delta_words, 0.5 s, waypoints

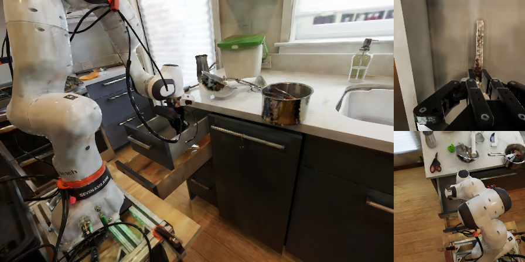R -152 498 836, -6 100 1, -74 -5 67, 13. Camera 366, -7 50 86, 99 13 0

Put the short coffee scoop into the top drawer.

R right 12 down 5 away 16 tipaway 2 ccw 1 tipright 1 close 13
